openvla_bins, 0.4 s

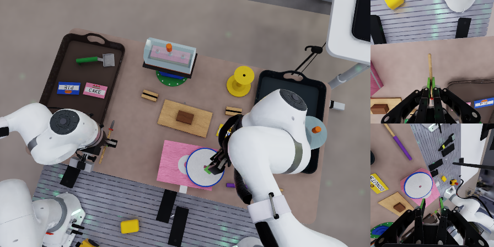R 83 128 794, -44 51 74, -47 57 -67, 45. L -306 75 981, 0 22 97, -97 -24 6, 7. Camera 1048, 0 -22 -98

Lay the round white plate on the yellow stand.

146 137 126 100 100 169 131 128 128 128 128 128 128 1
